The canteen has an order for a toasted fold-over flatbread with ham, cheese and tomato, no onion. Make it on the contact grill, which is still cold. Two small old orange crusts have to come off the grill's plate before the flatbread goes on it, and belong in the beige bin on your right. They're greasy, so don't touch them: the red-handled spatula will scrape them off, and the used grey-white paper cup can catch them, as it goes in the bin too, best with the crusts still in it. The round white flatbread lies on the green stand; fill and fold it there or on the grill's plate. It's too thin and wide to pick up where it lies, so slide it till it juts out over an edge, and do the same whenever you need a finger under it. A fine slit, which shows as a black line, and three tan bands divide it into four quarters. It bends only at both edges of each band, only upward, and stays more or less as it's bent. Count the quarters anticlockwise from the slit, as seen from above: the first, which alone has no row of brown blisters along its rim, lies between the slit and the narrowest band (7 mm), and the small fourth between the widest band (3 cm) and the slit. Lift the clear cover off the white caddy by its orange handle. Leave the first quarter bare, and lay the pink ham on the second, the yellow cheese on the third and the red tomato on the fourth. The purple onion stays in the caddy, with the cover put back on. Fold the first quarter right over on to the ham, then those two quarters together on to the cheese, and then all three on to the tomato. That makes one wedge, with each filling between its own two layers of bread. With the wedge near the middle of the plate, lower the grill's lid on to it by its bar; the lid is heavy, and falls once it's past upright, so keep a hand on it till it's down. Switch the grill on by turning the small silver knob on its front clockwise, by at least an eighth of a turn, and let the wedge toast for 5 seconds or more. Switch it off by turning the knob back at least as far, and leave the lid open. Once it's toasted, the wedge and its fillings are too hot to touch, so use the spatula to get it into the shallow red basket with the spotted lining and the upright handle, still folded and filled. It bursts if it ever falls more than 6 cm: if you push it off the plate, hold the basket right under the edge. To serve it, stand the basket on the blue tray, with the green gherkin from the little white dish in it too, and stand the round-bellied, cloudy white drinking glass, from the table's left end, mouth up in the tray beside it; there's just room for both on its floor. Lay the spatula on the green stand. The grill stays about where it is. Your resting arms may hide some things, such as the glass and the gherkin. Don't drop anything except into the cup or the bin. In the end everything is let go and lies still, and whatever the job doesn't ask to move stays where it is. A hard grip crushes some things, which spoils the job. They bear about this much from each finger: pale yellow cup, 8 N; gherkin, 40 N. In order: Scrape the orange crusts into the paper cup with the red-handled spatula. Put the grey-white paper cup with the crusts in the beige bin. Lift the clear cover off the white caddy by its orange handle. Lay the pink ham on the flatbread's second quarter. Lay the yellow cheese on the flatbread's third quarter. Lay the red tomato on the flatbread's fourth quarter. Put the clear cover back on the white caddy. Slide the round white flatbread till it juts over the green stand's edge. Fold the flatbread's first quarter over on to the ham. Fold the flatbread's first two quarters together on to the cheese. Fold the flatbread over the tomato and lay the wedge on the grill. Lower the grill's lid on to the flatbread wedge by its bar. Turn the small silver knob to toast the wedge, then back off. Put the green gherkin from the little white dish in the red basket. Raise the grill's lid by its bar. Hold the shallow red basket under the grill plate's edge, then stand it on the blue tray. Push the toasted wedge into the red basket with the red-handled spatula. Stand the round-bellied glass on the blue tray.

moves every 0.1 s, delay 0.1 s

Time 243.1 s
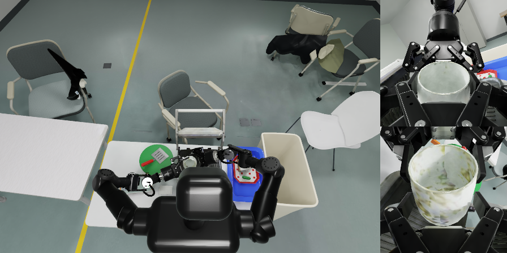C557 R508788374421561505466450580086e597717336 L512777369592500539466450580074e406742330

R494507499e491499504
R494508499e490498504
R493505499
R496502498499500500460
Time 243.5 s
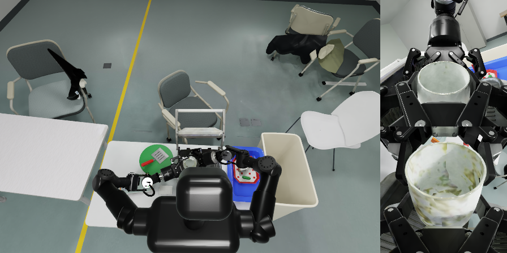C557 R506791374421562505467451580087e595717337 L512777369592500539466450580074e406742330

R498501498499500500460
R499502498499500500460
R499501498499500500460
R499501498499500500460
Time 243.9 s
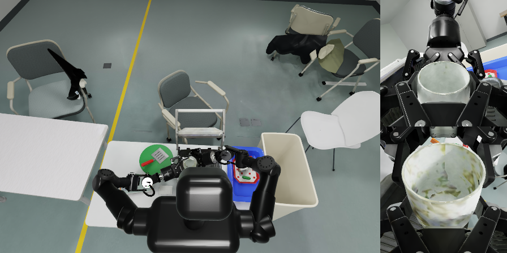C557 R506791375421561505467450580083e594717337 L512777369592501539466450580074e406742330

R499501498
R499501498
R499501498
R500501498
R500501498
R500501498
R500501498
R500501498
R500501498 L500500500500500500514
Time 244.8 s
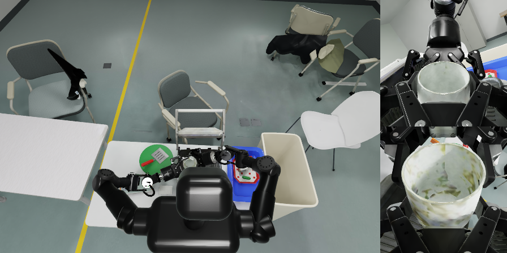C557 R506791375421561505467451581083e594717337 L512777369592500539466450580074e406742330

R500501498 L500500500500500500514
L500500500500500500512
L499502499
L499502499
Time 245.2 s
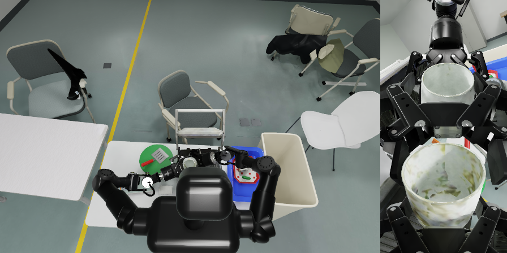C557 R505791374421561504467452581083e594718337 L513776369592500539466450580087e405742329

L500502499
hold
L486502494
L473501488
L465499489
L463497491
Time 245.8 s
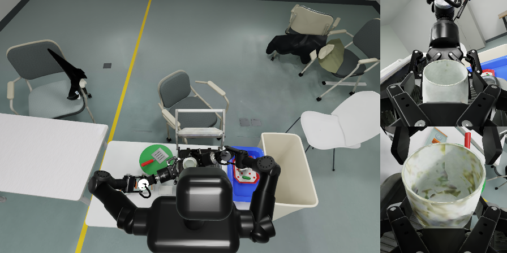C557 R506791374421561504467452581083e595718337 L504776365592500538467450580087e401739325

L469498493e482490478
R508502501500504502490 L470497494e484489478
R516505502500508505490e516503493 L466496493
R519509500498508504490 L470495496
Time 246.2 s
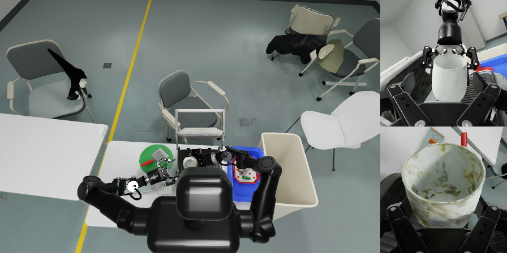C557 R508791375419558510473449582083e598718335 L491774363592499539466451580087e394734317

R525511499498511505490 L473496497
R531511500498515508490 L472495497
R524511497498510505490 L481498500
R524507498498510505490 L493500501
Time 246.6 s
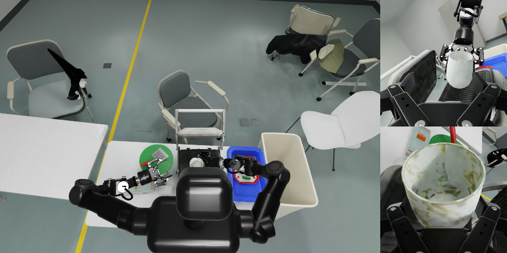C557 R518795375417552522491449586083e606721330 L481772362592500539466450580087e391729313

R530505499498514508490
R525507498498510505490
R525506496497510504490
R530502498498515507490
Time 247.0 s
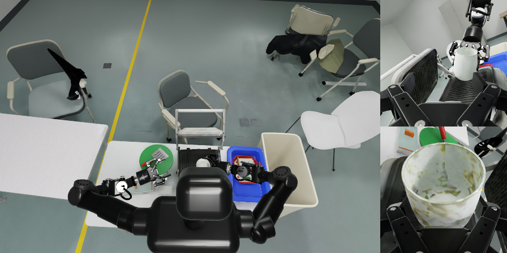C557 R527796375417544535509450586083e614723324 L481772362592500539466450580087e391729312

R525505498498511505490 Le498503495
R525504496498510504490 Le498503494
R531501497498514506490 L498503499
R525503496498511504490e515505481 L500500500
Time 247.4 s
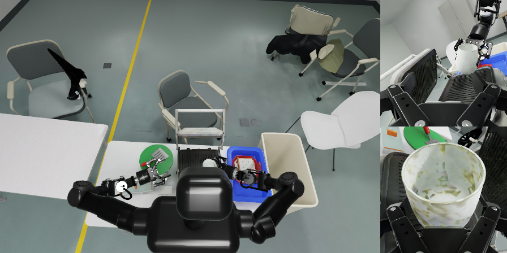C557 R539796374422537550530453583083e619725317 L481772362592501539466451580087e390729311

R525504495498511505490e513506481
R532502496498514507490
R526505495497510504490
R525505494498511504490
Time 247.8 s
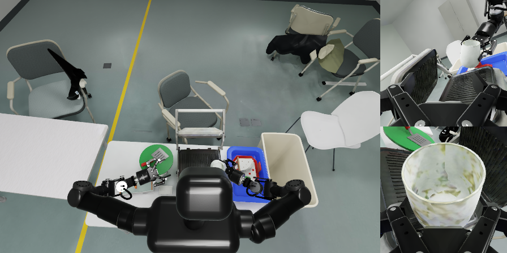C557 R549797373428533561546457578083e624726310 L481772362592500539466450580087e390729311

R531505494498514507490
R525508493497510505490
R525511493497511504490
R530512492497514507490
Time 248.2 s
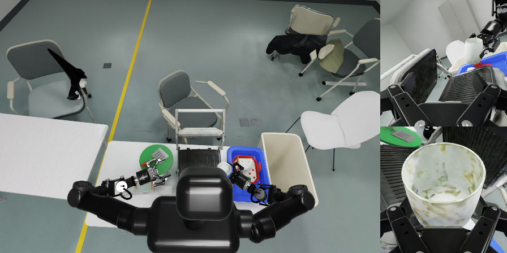C557 R560798372437528573562462568083e627728305 L481772362592500539466450580087e390729311

R524512492497510505490
R523515492497510504490e504512482
R528517492496513507490e504516479 Le499503495
R524518489495511505490 Le499503494
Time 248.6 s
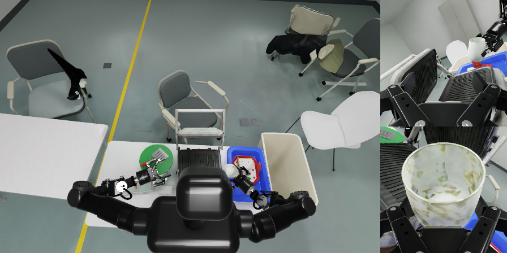C557 R571803369448525582577471557083e628732299 L481771363592500539467450580087e390730311

R521518490495511505490 L499503498
R524519491494513507490
R518517491495509504490e501512483 L500498501
R517516491494510504490e502511479 L500498501
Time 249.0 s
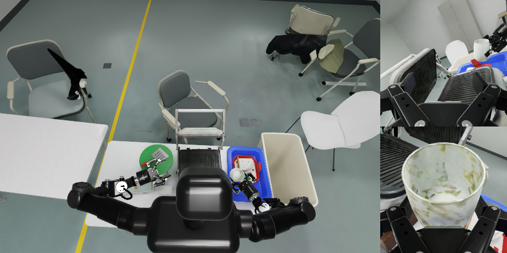C557 R580809366460527588587480546083e628736294 L481772362592500539466450580087e390730310

R525520488492515506490 L500500500
R526521486490516506490
R524517489491516505490
R524513490491516504490e502502484
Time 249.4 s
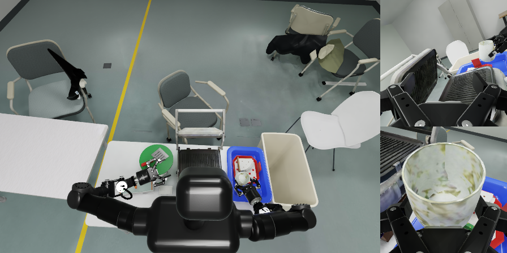C557 R591816362479535591596492526083e629738288 L481772362592500539466450580087e390730310

R525512489491517503490e503500482
R524511487490517503490
R523511489490516503490
R521518493493514503490 Le499503495
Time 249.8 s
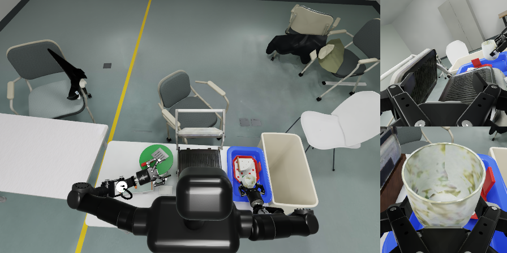C557 R602820358500546589600499501083e629739284 L481772362592500539466450580087e390731309

R520527493495513502490e493518491 Le499504495
R512524494496509502490e493518489 L499503499
R502527494497503502490
R498529497 L500498502
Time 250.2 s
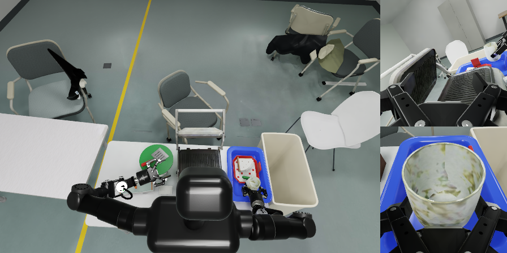C557 R608830357510551586599500488083e626744282 L481772362592501539467450580087e390731309

R497527497
R496522497
R497518498
R497515498
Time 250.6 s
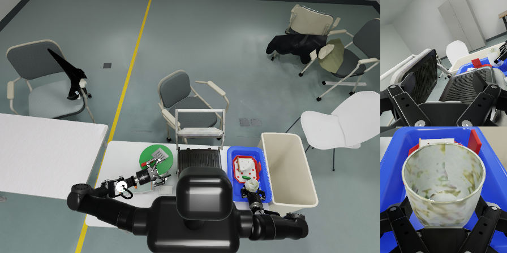C557 R609839357510551585599500488083e623751282 L481772362592500539466450580087e390731309

R497512498e492512493
R496508498e494509492
R497508496
R497508497
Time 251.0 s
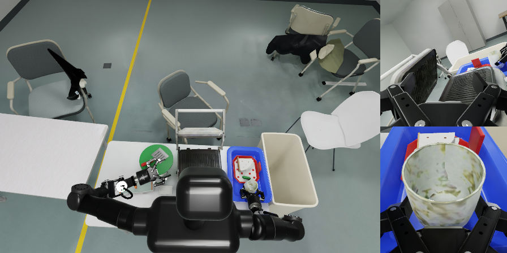C557 R608842357510551585599500488083e620754281 L481772362592500539466450580087e390732308

R497508498 Le499503495
R497507498 Le499504494
R497507499 L499503498
R497506499
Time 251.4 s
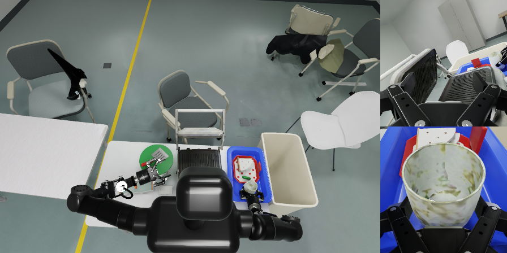C557 R608844356510551585599500488083e619756281 L481772362592501539467451580087e389732307

R497504499500500501514
R497501500500500501505
R498501500
R498501499
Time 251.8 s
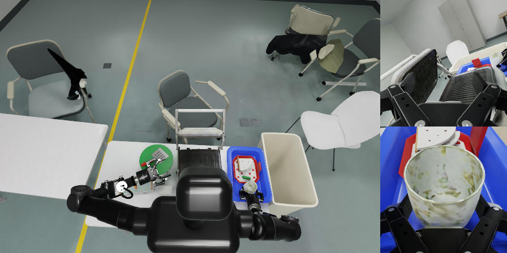C557 R608845356510551585599501488086e618757281 L481772362592500539466450580087e389732307

R498501499
R498501499
R498501499
R498501499
hold
